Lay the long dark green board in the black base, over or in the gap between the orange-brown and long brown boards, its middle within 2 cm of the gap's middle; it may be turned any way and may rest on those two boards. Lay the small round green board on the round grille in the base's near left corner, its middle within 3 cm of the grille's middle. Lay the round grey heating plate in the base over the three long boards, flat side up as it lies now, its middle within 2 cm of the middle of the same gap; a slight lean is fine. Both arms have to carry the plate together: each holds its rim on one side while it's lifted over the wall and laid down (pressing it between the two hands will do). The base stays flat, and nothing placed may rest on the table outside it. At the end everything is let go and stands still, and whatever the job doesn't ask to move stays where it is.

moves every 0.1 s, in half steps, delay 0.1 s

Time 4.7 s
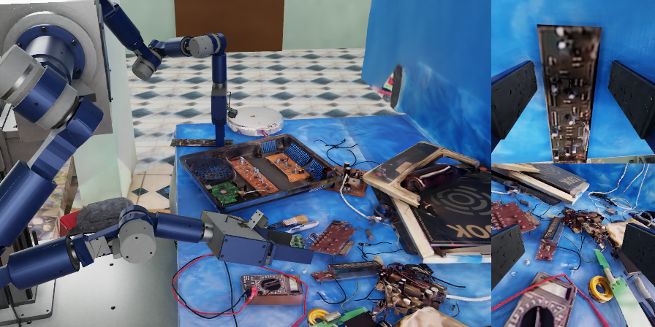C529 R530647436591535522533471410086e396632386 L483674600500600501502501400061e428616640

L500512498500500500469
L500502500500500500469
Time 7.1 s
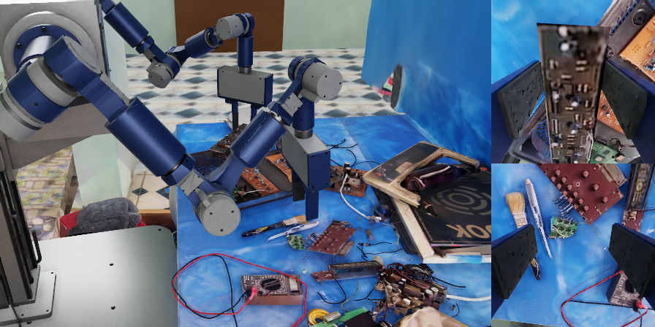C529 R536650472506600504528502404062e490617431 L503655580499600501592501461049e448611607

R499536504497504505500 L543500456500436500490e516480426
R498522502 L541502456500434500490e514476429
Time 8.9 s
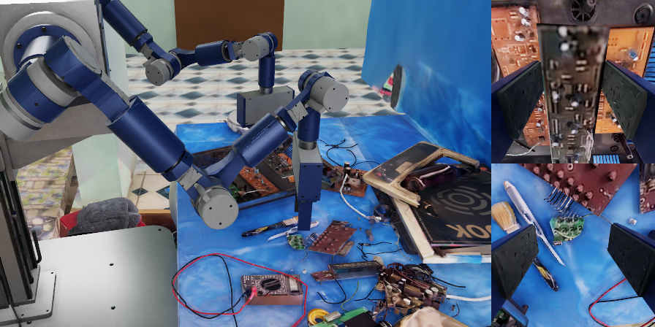C529 R535659474500600500496500400061e487618438 L516664564500600500590500544048e451605586

R497522509500556500500 L496520501e492512487
R497522509500556502500 L498522500e491510485
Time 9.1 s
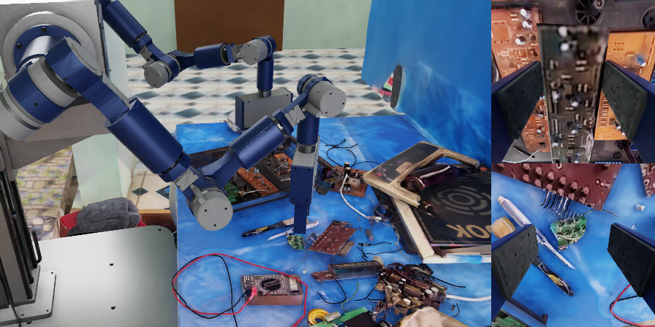C529 R535661475501600500475500403061e484620441 L515666565499600500589500545048e450607585

R497538505500542500500 L496520501
R497552505500526500500 L496518499
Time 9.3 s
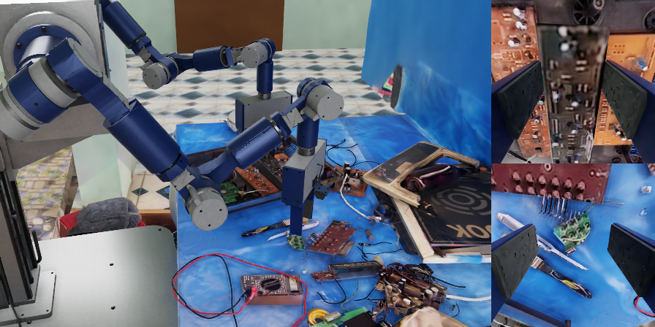C529 R535664475501600500456500410061e482621443 L515668565500600500589500545048e449608584

R496548503500512502500 L498514500
R498538500 L500510500
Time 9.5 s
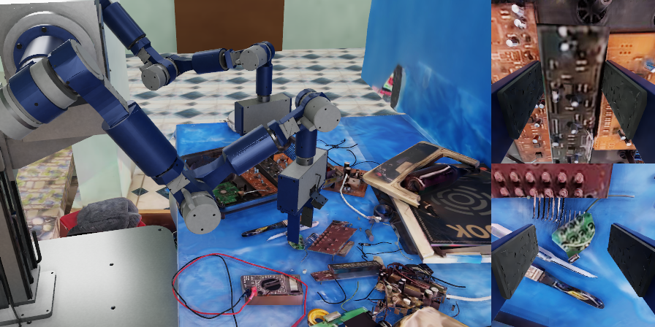C529 R535669476500600500449500414061e480623444 L515669564500600500589500545048e449609584

R500530498 L500510500
R500524500 L500510500
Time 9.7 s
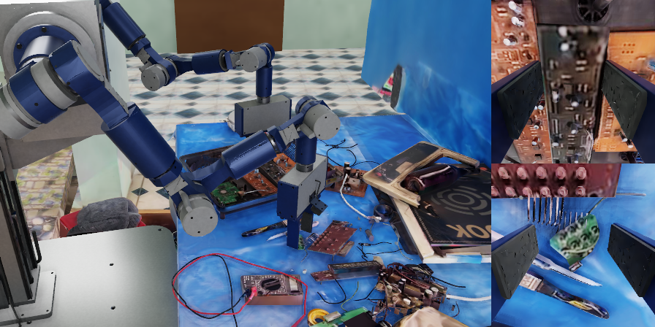C529 R535673476500600500448500414061e478624444 L515670564500600500589500545048e449609584

R500512500500500500467 L500506500500498500514
R500504500500500500467 L500502500500498500509
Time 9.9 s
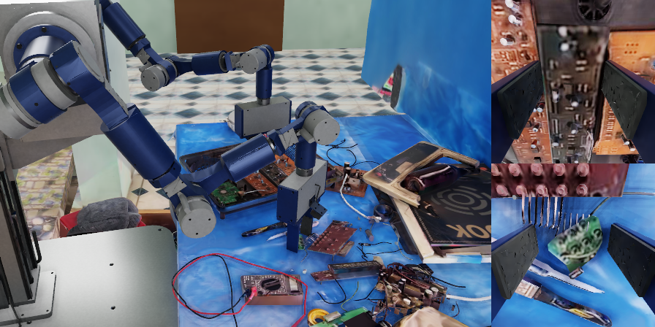C529 R535675476500600500448500414053e478625444 L515671564500600500589500545052e449610584

R500500500500500500484
R500500500500500500484
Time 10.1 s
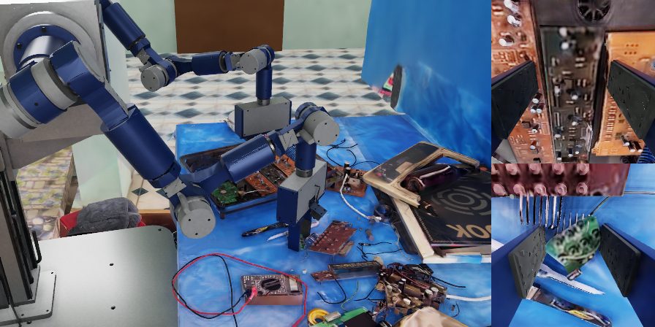C529 R535675476500600500448500414046e478625444 L515671564500600500589500545058e449610584

R500500500500500500484
hold
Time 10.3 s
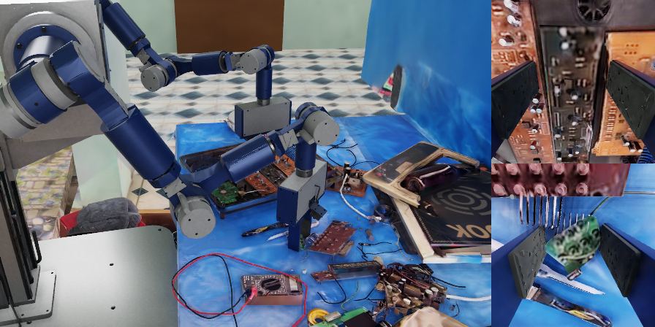C529 R535675476500600500448500414046e478625444 L515671564500600500589500545058e448610584

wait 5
R500478500 L500476500
R500456500 L500454500
R499428504500498498490 L500428512500502500500
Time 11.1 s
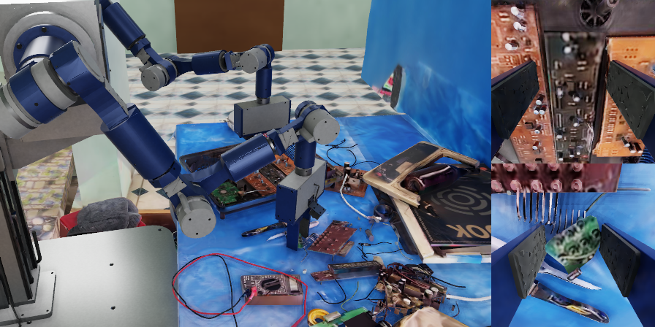C529 R534673476499600500448499414046e478624444 L515669565499600501589500545058e449609584

R495408509500494498490 L500410522502506500500
R471424543500474500490 L501442569504516499500
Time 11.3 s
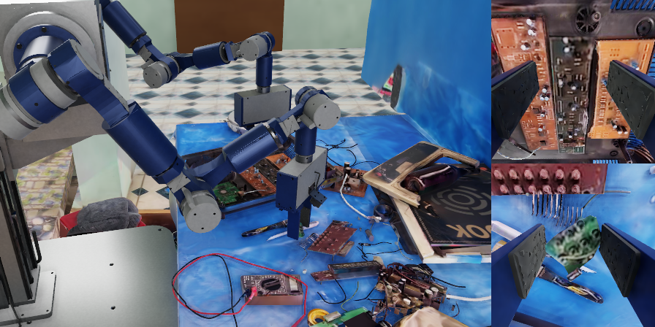C529 R534667476500600500448499414046e480622444 L515663566499600500589500546058e450607584

R446448574500454500490 L501480611504524499500
R434474592500444500490 L499496628504522499494e493516568
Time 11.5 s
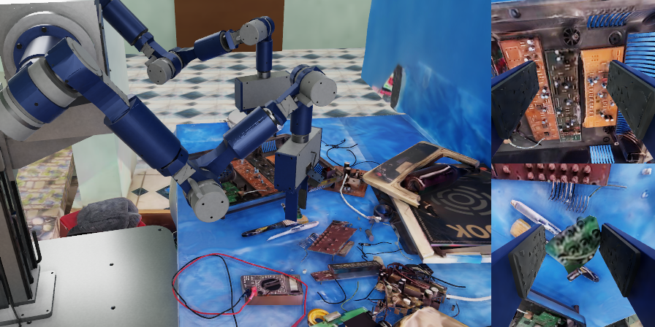C529 R530657482500600499460500408046e482618448 L515655575501600502593499537058e452605589

R431492597500442500490 L499500628504524499494e491514568
R428500599500440500490 L499500628504524497495
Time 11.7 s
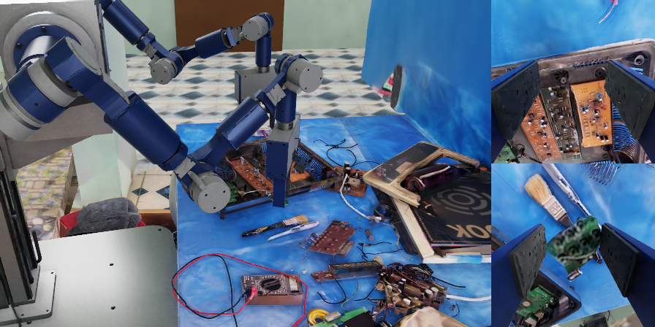C529 R522655492500600499481499402046e480617452 L515655589501600503596499528054e451607597

R428500599500440500490 L500498630506524497500
R428498599500440500490 L499498628506524499500
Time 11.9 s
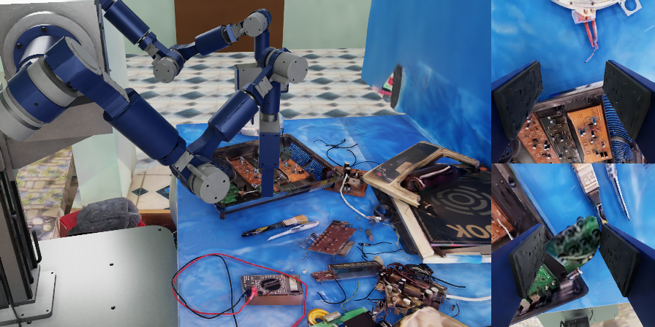C529 R515655503500600499504499400046e478616457 L515655603502600504598498518051e450608606

R428498599500440500490 L501498626504524499500
R428500601500440500490 L500498630504524497494
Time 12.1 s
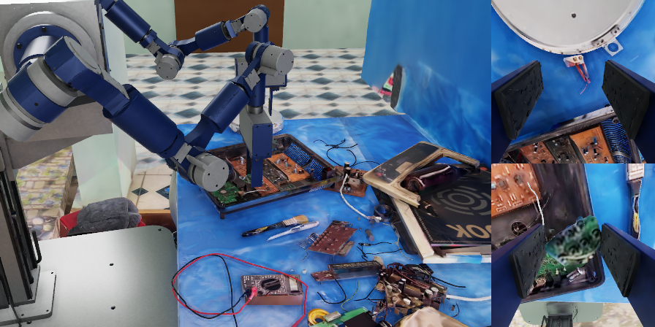C529 R507655513500600499527499404046e476614462 L515655616503600506600497508050e448607614

R428498599502440500490 L499498628504524497494
R428498599502440500490 L500498630506524499495
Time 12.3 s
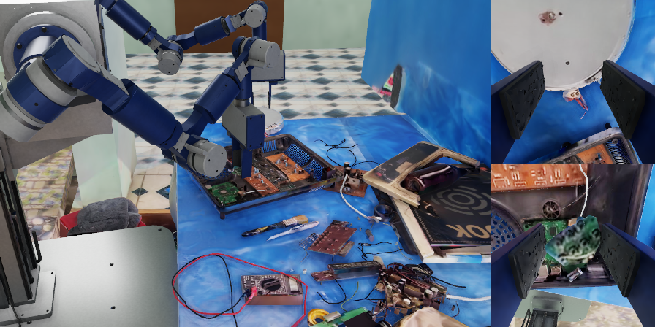C529 R499655524500600499548499413046e473611468 L515654630505600506600495498046e447605623

R428498599500440500490 L499496628506524499500
R436498588500448500490 L499496614504522497500
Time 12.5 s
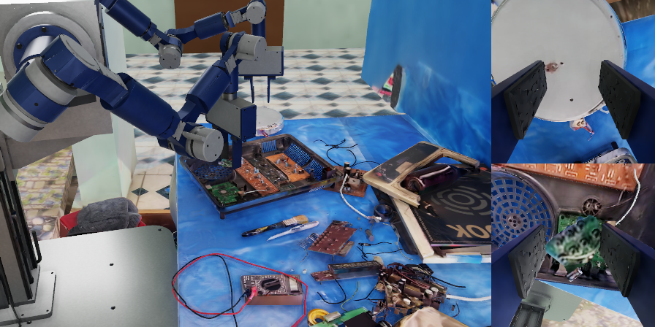C529 R494655532500600500563500422046e471608472 L515654640505600508599495491044e445603629

R442498579500454500490 L499498602504518497500e490474538
R462512551500470500490 L500514563502512500500e495488517
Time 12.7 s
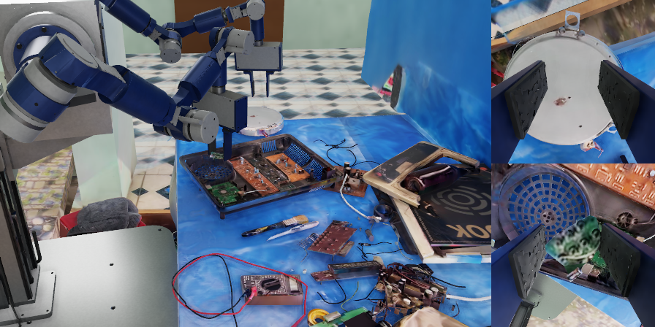C529 R485655544500600500580500440046e468601479 L515654655507599509598495479043e443600636

R482526523500486500490 L501526530
R497516509 L500518512
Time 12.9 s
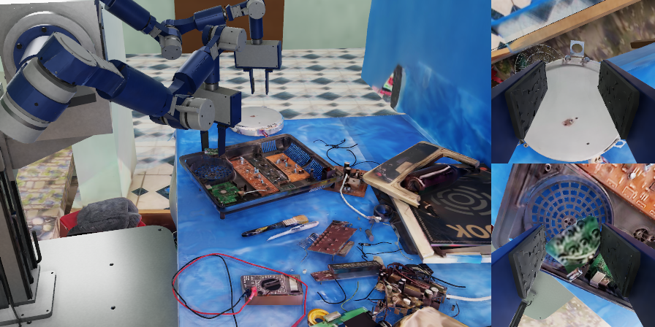C529 R481656549500600501586500448046e466597482 L515656662508599509597495477043e443598638

R498504502 L498504502
hold
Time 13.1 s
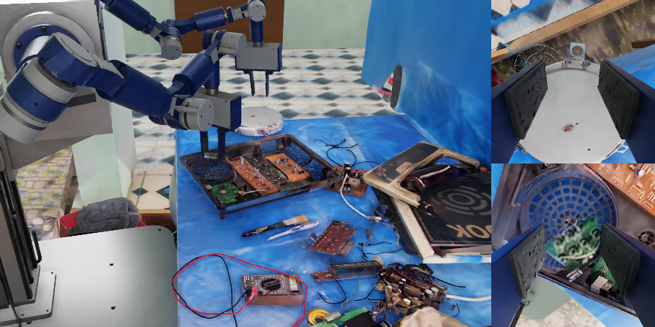C529 R481659549500600500586500449046e465598482 L515657662507599509597495477043e443598638

hold
hold
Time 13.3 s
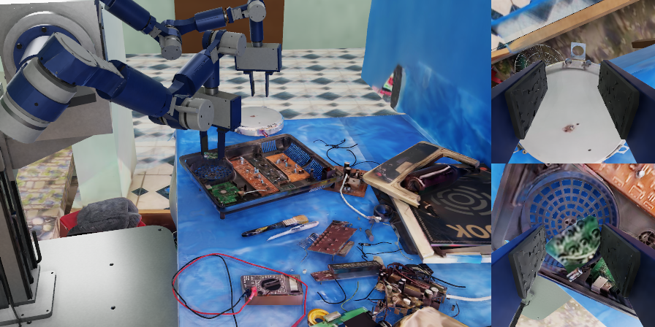C529 R481658549500600500586500449046e465598483 L515657662507599509597495477043e443598638

hold
R500522500 L508510511500502498494
R500544500 L514520522502502498494
R500550498 L517534530502500498494
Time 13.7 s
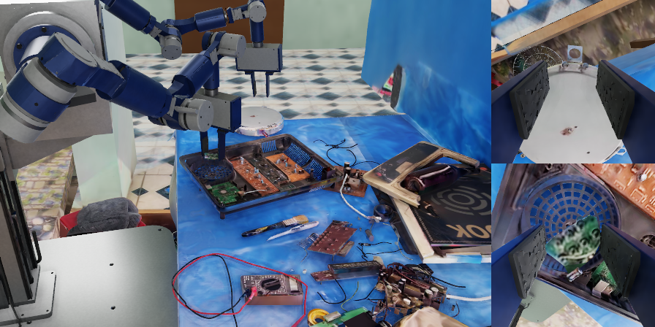C529 R481661550500600501586500450046e465598482 L516659663508599509597494476039e443598638

R500550498 L520544533
R500538500 L512542520
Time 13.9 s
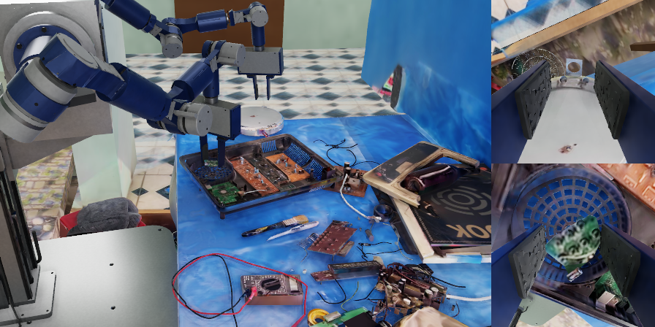C529 R481665550500600501586500450046e465600482 L518662666509599509597493476036e443597638

R500526500 L505540505
R500514500500500500514 L502534502
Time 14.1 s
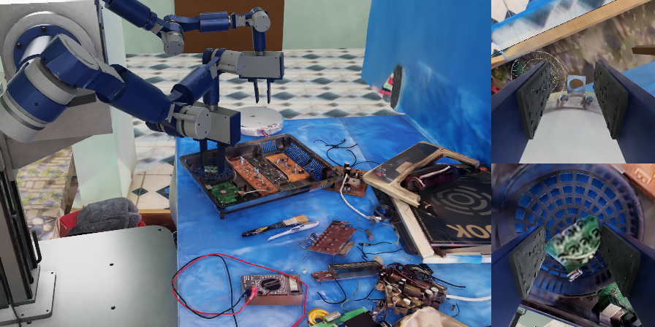C529 R481670550500600500586500450046e464601481 L519668670509599510597493476035e445595638

R500504500500500500514 L504526501
R500500500500500500505 L500514500502500500465
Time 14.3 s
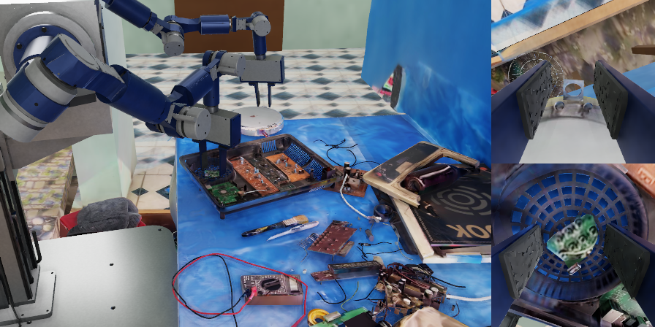C529 R481671550500600501586500450056e464601481 L519671670509599509597493476035e445595637

L500504498502500500465
L500502500500500500483
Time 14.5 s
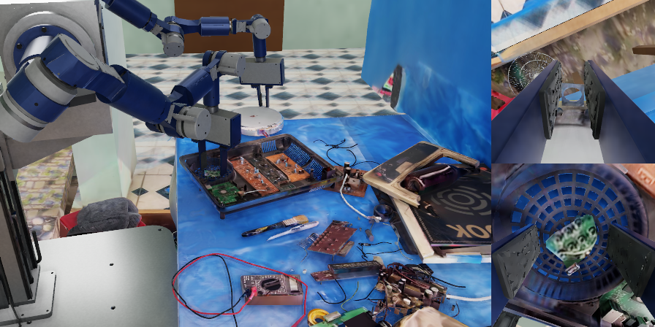C529 R481671550500600501586500450059e464601481 L519672670510599510597493476018e445596637

L500500500500500500482
L500498500500500500482
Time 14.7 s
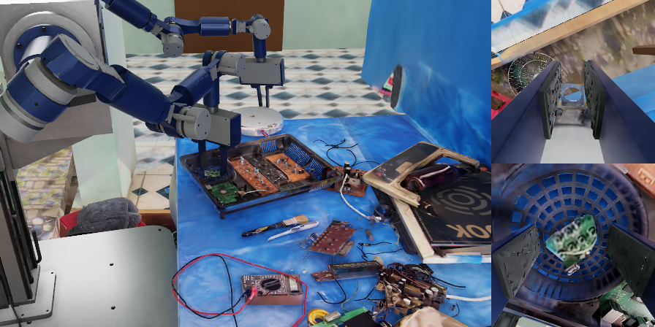C529 R481671550500600501586500450059e464601481 L519672670510599510597493476018e445596637

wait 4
R500478500 L495494495
R500458500 L488488490
R499432506502500500500 L470492477500498500490
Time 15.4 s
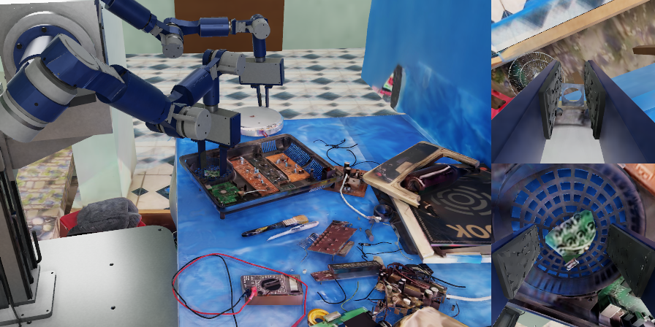C529 R481669549500600500586500450059e464601481 L519672668509599510597494476018e443598637

R500412510504498499500 L454500467
R504442560523486492488 L449506462500498502490
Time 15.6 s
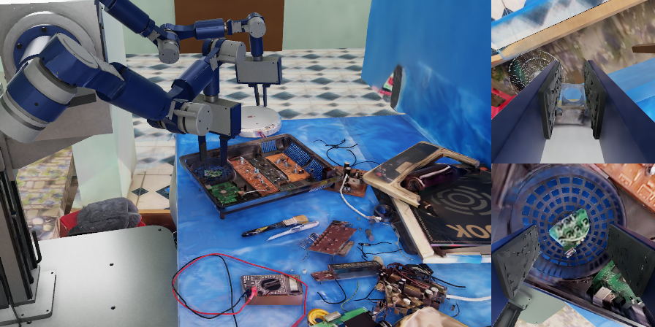C529 R481661550500600500587500450059e465599482 L516670665510599510597493477018e440603638

R506478607540476485488 L449506462
R502494617544472482483 L449504462500498502490
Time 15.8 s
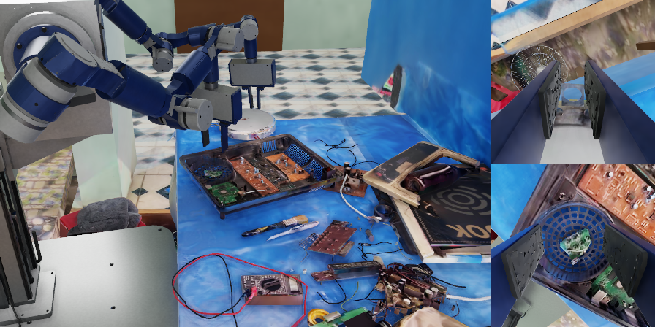C529 R482655559505599512590501456050e464598483 L510671661509599510597493478018e435610638

R502500617544472484486 L447506462500496502490
R504502605540476487486 L449504462
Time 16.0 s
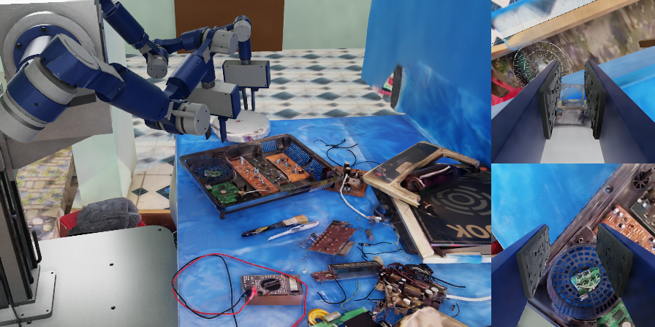C529 R482654572509595530594502467038e463601482 L505671657509599511598493479018e431615637

R503504591534480488489 L449506462498498500490
R501518553521488492494 L458504469
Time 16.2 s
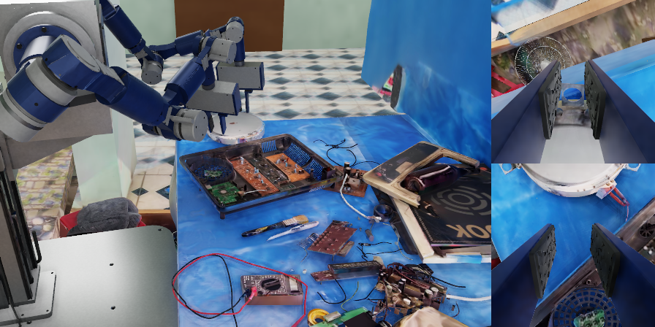C529 R483654584510589545597501476028e462603481 L500671652509599510598493480018e427619636

R502532522510494496500 L465502473
R501522508 L482502487
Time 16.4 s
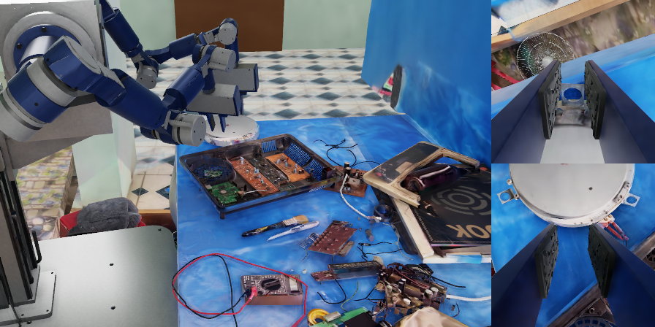C529 R483655588511586550598500479025e461605481 L496671650509599510598493481018e424622635

R500506502 L495502497e500506490
Le503504491
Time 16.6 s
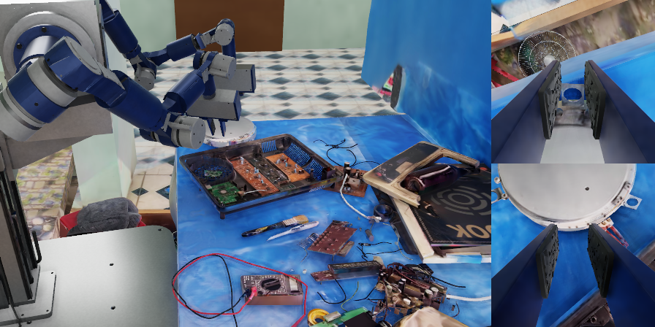C529 R483659588510586551598500480025e461606480 L494671648508599510598494481018e423624635

hold
hold
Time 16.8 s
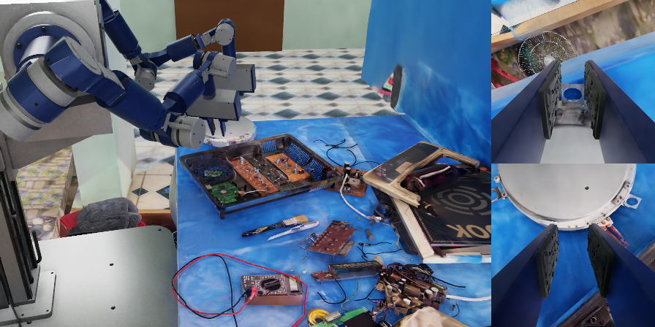C529 R483659588510586551598500480025e461606480 L494671649508599510598494480018e423624634

hold
R492518503500502500500
R487534506
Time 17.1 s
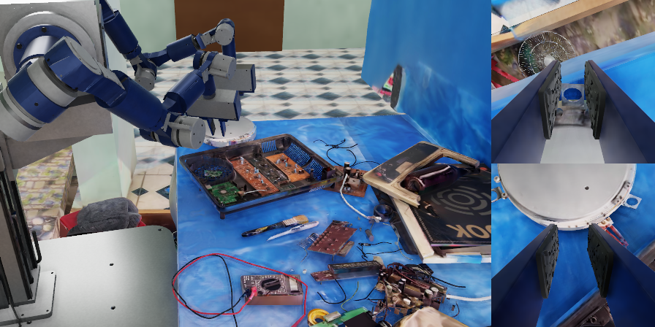C529 R483659588510586551598500480025e461606480 L494671649508599510598494480018e423624634

R489544508498502500500
R495548509
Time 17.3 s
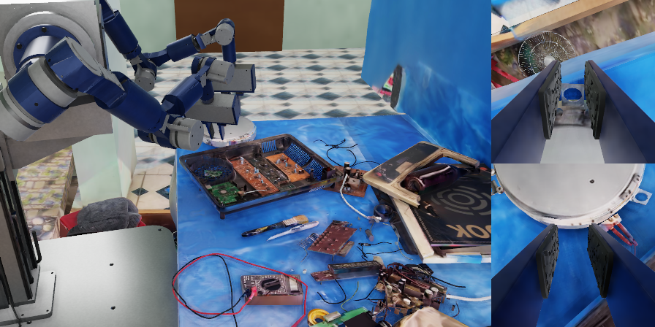C529 R482664589511586551598500480025e460607480 L494671649508599510598494480018e423624634

R497536505
R498526500
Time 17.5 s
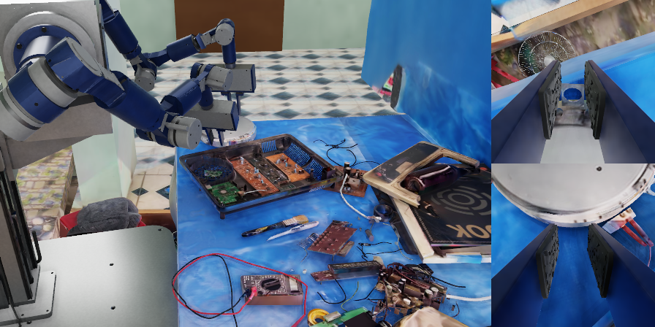C529 R481669590511586550598500479025e459606481 L494671649508599510598494480018e423624634

R501512504 L500502498
R503502508 L499500496
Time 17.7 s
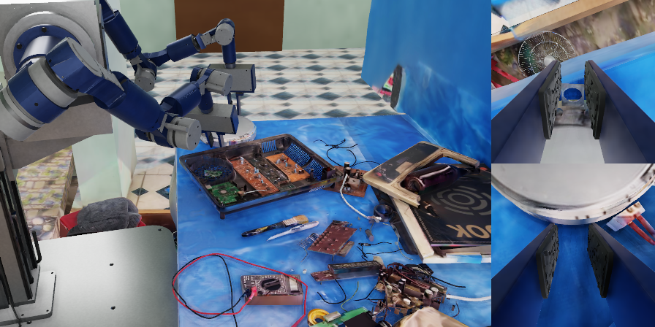C529 R481671590511586550598500479025e458606481 L494671649508599510598494480018e423624634

R502500510 L499500494
R502500510 L499500494
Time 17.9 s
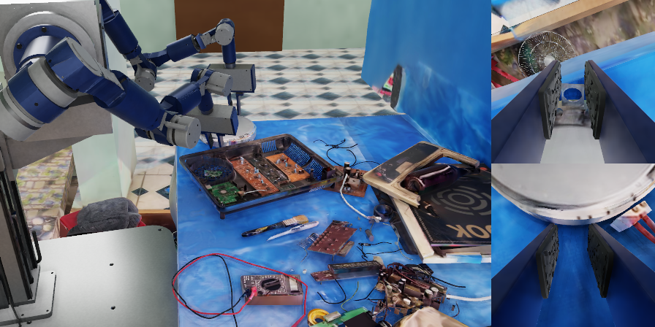C529 R481672591510586550598500479025e458605482 L494671648509599510598494480018e423624634

R501500508 L499500494
R501498506 L499500494
